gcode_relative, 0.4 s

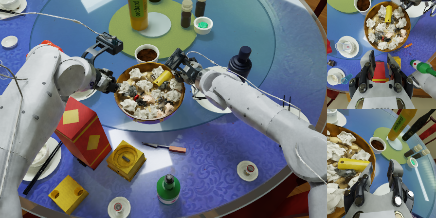R 757 -81 173, 83 44 -33, 55 -73 40, 40. L 620 137 285, 41 -40 -82, -71 -71 0, 32. Camera 137 77 900, 51 -9 -85, -18 -98 0

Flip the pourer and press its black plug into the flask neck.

T1 G91 G1 X0.0 Y-0.4 Z16.2 A-0.1 B0.0 C0.0 S40.5
T2 G91 G1 X0.0 Y0.0 Z0.0 A0.0 B0.0 C0.0 S33.4
